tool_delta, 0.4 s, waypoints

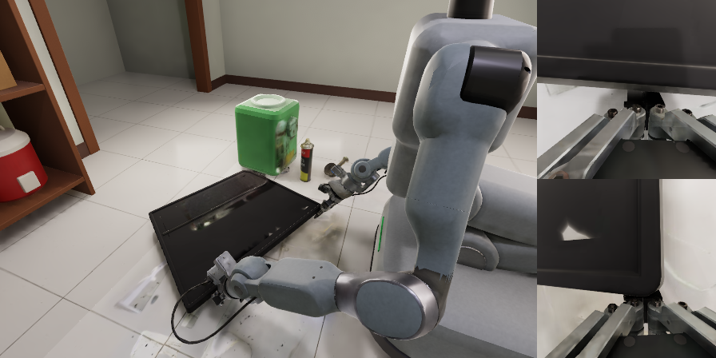R 201 827 939, -53 85 5, 58 32 75, 0. L -170 827 554, -43 82 37, 64 -1 77, 0. Camera 852, 0 56 83, 100 0 0

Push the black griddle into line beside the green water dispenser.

R557505515498506500500 L553505522502505500500
